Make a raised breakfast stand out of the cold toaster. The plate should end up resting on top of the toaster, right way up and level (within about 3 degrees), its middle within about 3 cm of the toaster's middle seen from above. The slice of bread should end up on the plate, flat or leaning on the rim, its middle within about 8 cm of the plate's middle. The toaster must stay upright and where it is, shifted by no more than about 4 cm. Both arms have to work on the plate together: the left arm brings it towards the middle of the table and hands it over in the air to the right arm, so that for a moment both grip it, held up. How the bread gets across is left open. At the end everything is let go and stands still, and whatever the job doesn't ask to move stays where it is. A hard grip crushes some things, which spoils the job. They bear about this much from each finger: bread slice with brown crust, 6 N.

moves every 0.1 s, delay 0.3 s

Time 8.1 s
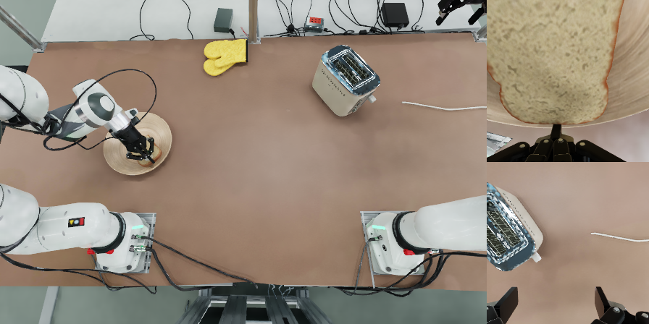C572 R651630397503600494600497496088e640570283 L399720321540578452576501565000e375570284

L479505511503505499500
L484491505506505497500
L484469500511504495500
L483450496516503492500
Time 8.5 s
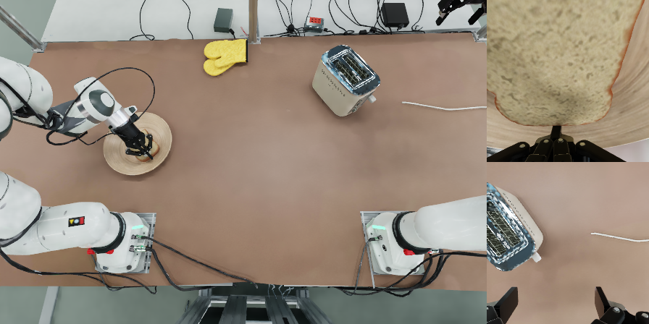C572 R651630397503600494600497496088e640570283 L395725328540578452576501565000e373574291

L473445494521502489514
L464447489524500488500
L468461485519500491500
L465476483518500491496
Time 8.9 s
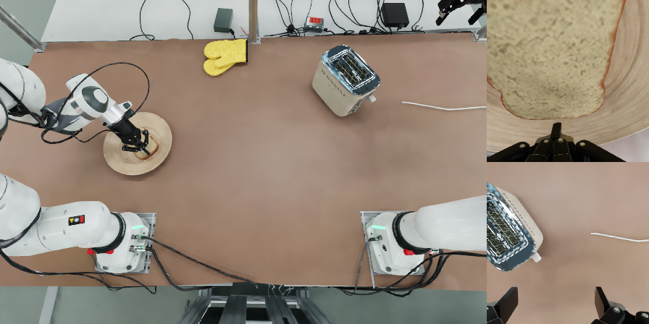C572 R651630397503600494600497496088e640570283 L390719332544580459577489562001e371572286

L465487486518501491500
L468493489517501491500
L462496492518500491505
L459496493519500490505
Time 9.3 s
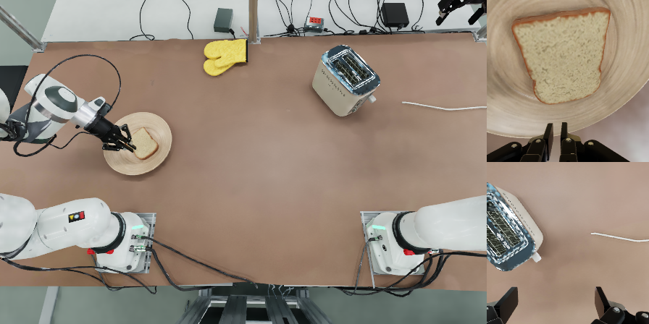C572 R651630397503600494600497496088e640570283 L380710331551581473575473561011e371567273

L463496494518500491505
L461496494518500491506
L461497495519501490505
L466498496517501491505
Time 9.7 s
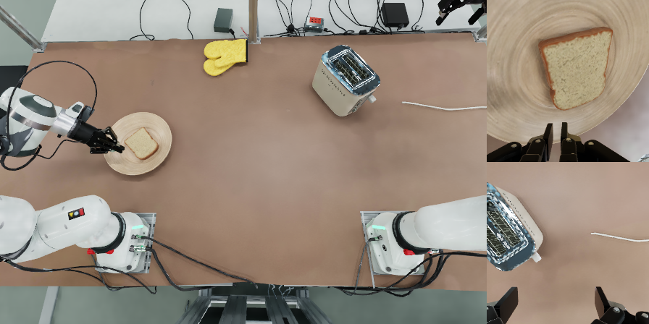C572 R651630397503600494600497496088e640570283 L368710331559580486571457556014e368566270

L462499498517501490505
L459500500518501489505
L462500501517501490500
L459505501518501489500
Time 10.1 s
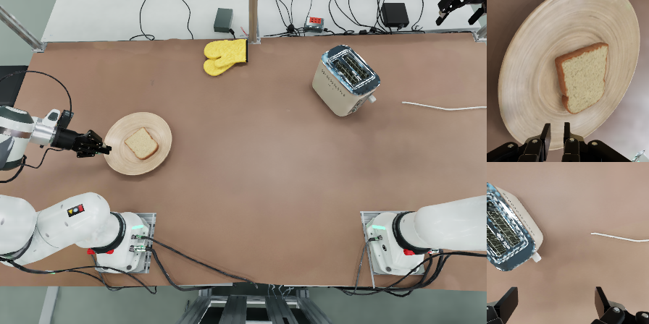C572 R651630397503600494600497496088e640570283 L356709330565576501566443548020e363567270

L460508502518501489500
L467508502516501490500
L476516502515501491506
L486520503514501492506
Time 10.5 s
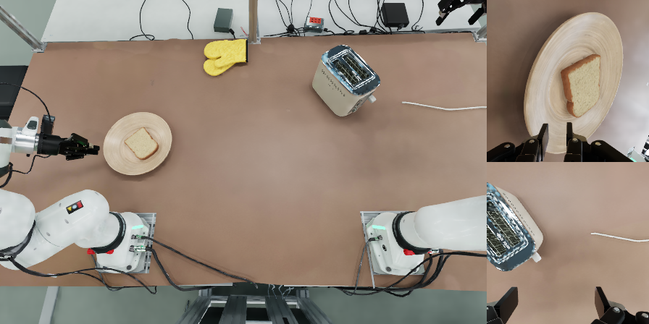C572 R651630397503600494600497496088e640570283 L345708330572568513559429539025e356569273

L493521502513501493506
L495519501512501494500
L497513500509501496500
L498509500507501497500
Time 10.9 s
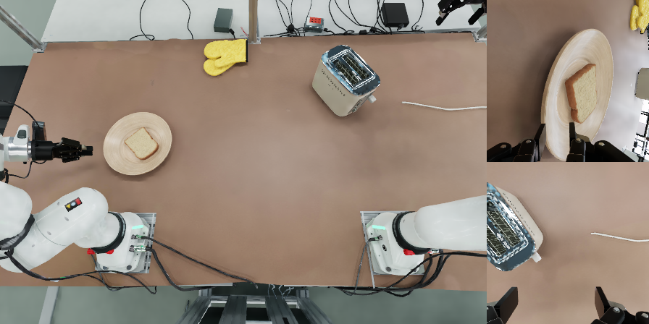C572 R651630397503600494600497496088e640570283 L337712331577559522553420529030e347575279

L500506501507501498500
L502506501507501498500
L503507501507501498500
L503508500507501498500
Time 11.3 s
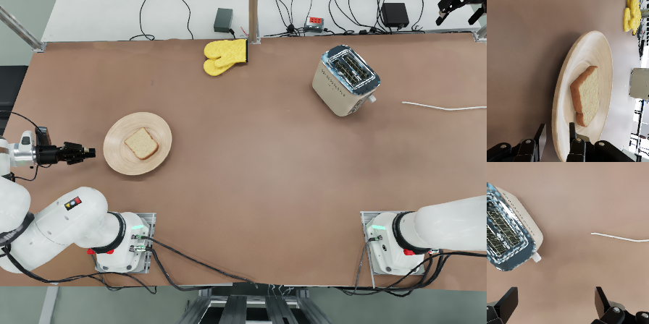C572 R651630397503600494600497496088e640570283 L336717331580554526549416524031e341579284

L502507499506501498500
L502504499505501499500
L501502499504500499500
L501499499504500499500
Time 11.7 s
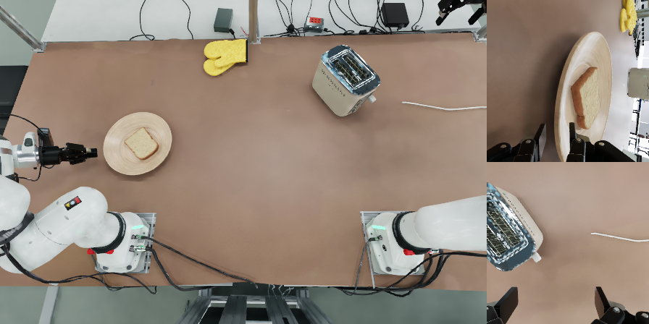C572 R651630397503600494600497496088e640570283 L337719332581552527548415521031e340581286

L500498498504500499500
L500498498504501500500
L500499498503500500500
hold
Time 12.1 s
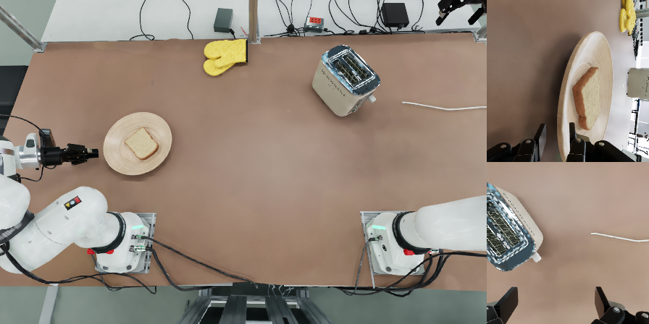C572 R651630397503600494600497496088e640570283 L337720332581551528547414520031e339582286

L502500499
L503500499
L503501499
L502500499
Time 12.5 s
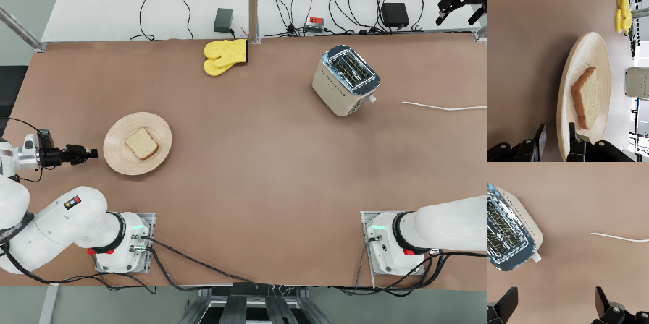C572 R651630397503600494600497496088e640570283 L337720332581551529547414518031e338582286

hold
hold
hold
hold
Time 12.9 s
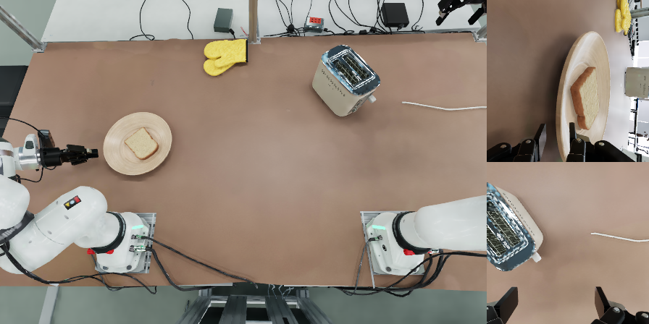C572 R651630397503600494600497496088e640570283 L337720332581550529547414518031e338582286

hold
L505503502
L510506504
L518511506
L521514507
L519514506
L517514506
L514513505
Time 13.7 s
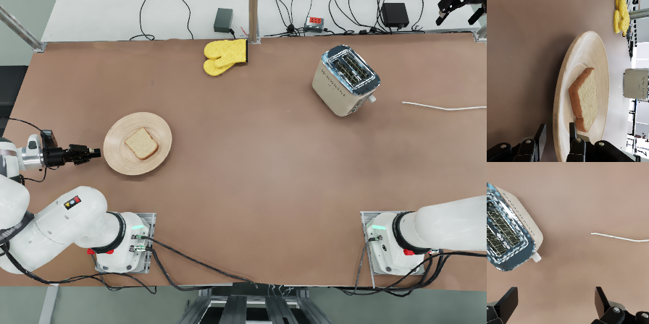C572 R651630397503600494600497496088e640570283 L340721333582549530546413518031e338582286

L512513505
L511512504
L509511503
L508510503
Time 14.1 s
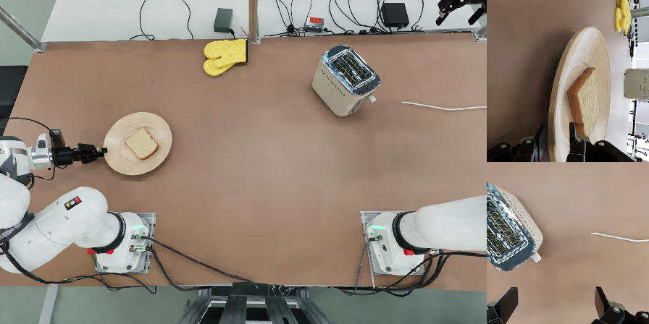C572 R651630397503600494600497496088e640570283 L345723335582549530546413518031e339583288

L508509503
L508509504
L507509503
L505508502
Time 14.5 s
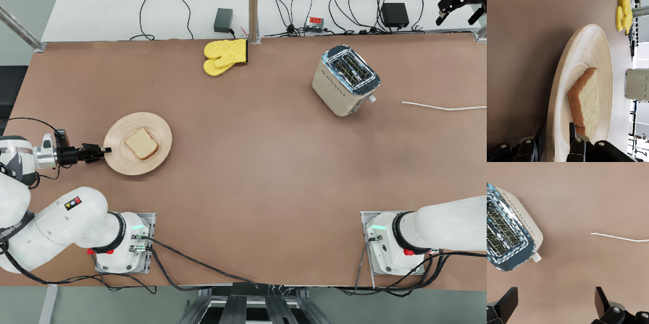C572 R651630397503600494600497496088e640570283 L348725336582549530546413518031e339583289

L503507501
L501506500
L501505500
L501504501
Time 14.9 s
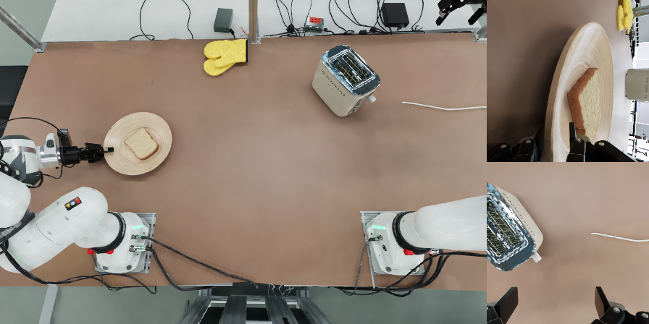C572 R651630397503600494600497496088e640570283 L350726336582549530546413518031e339584290

L501503501
hold
hold
L499500499500500500469
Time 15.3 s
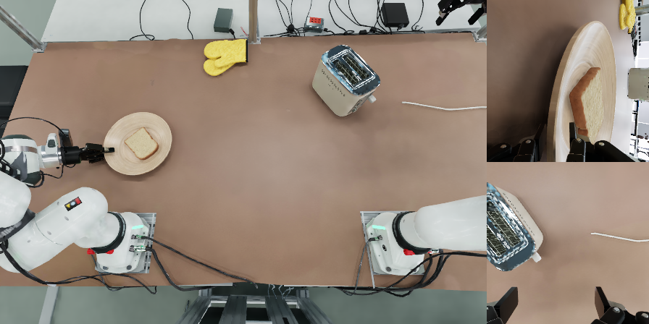C572 R651630397503600494600497496088e640570283 L350727336581550529547414518031e340584290

L499499500500500500469
L499499500500500500471
L499499500500500500487
L500497500501500499488
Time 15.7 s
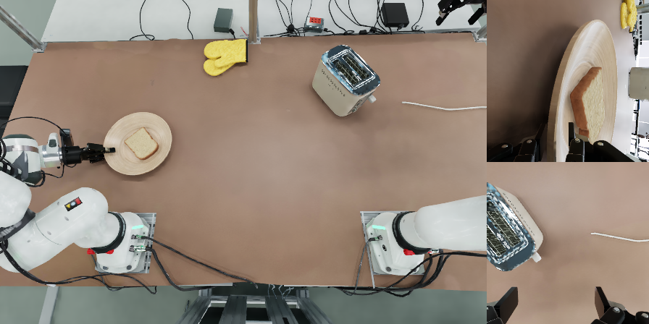C572 R651630397503600494600497496088e640570283 L350728336581551529547414518013e340584291

L500497500501500499488
L500497500
L500497500
L500497500
L500497500
L500497500
L501497501
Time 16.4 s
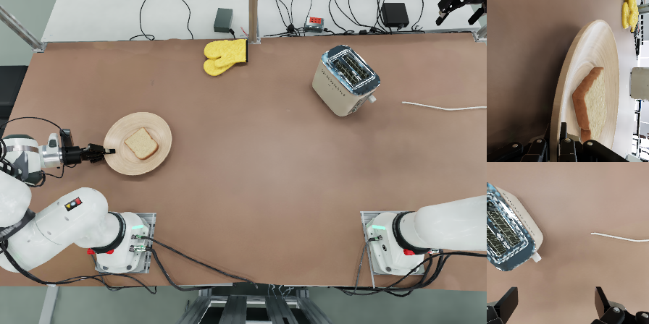C572 R651630397503600494600497496088e640570283 L350728336581551529548414518012e340584291

L502497501
L502498501
L501498501
hold
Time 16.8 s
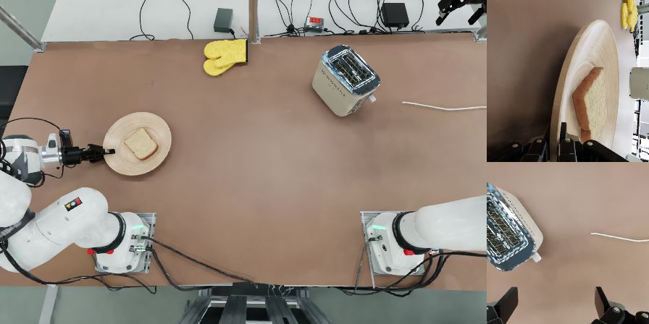C572 R651630397503600494600497496088e640570283 L350728336581551529548414518012e340584291

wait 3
R492503499500500502500 L500491501
R484505498500500505500 L500482501
R473509497501500508495 L505469503
R464512495501500510495 L510457505499501501490
R468511495501500509500 L512456503
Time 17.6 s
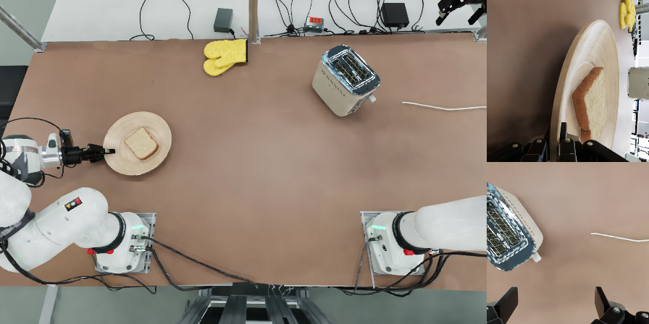C572 R651630397502600494600497496088e640570283 L350727336582550529547413517012e340584291

R466510493502501510500 L525459503498502502490
R464509492502501511500 L536465502497503502490
R461509490502502512500 L545470503497504502490
R468506490502502509500 L537478502496502502490
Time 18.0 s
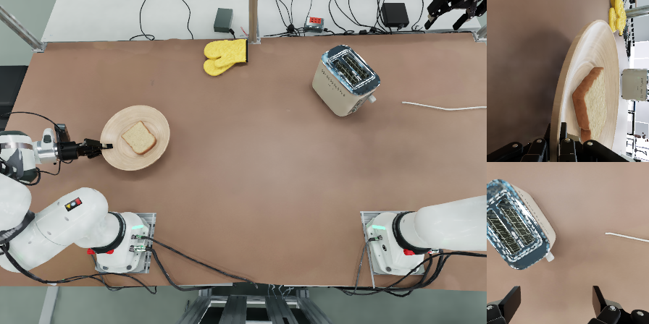C572 R642634397494600493600505497083e639570283 L352718340582548531546413515012e344579287

R468506490502502509492 L537481506497501502490
R465507490502502510492 L536483509497500503490
R461508490502502511493 L540482511497500503490
R468507491502502509500 L533485509497500504490
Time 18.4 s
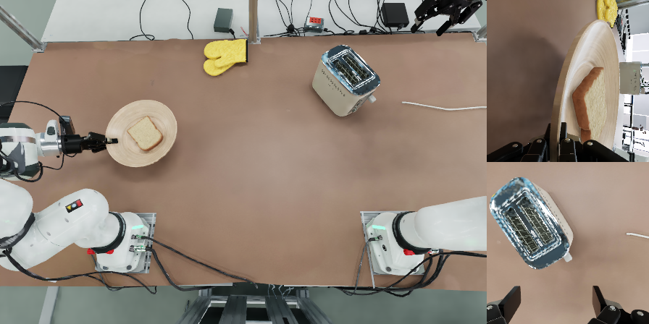C572 R633637396486599494599514498083e639569281 L364711342584548526546412513012e351574283

R467507490502502509500 L534484509498500504490
R465507490502502510500 L535483510498500504490
R462508490502502512500 L539482512498500503490
R469506491502502510500 L532485509498499504490
